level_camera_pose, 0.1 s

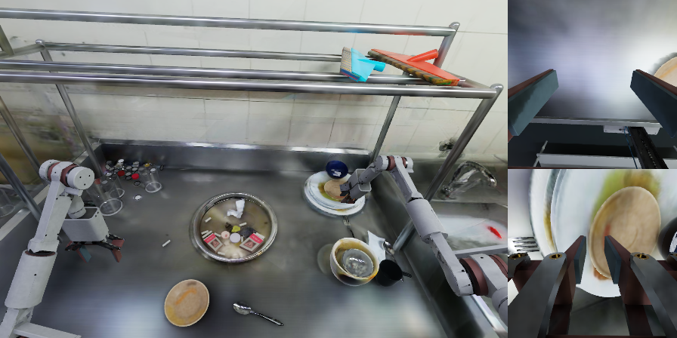R 398 684 764, -1 88 47, 0 -47 88, 22. L -415 625 414, 0 100 1, 100 0 4, 78. Base. Camera 760, 1 58 81, 100 -2 0
R600671441499588547500453588022 L396656353500600501600500504078 B500500500

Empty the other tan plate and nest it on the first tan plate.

R600671443499588548500452588024
